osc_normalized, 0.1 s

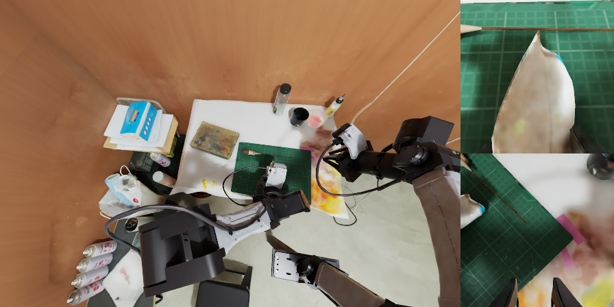R 335 -256 160, 38 42 -82, 72 -69 -2, 25. L 286 -102 21, 76 -2 -65, -3 -100 -1, 33. Camera 133 -13 643, 34 12 -93, 15 -99 -7

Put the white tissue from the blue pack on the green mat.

[0.000, 0.000, 0.000, 0.000, 0.000, 0.000, 0.49, 0.000, 0.000, 0.000, -0.005, 0.000, -0.002, 1.00]
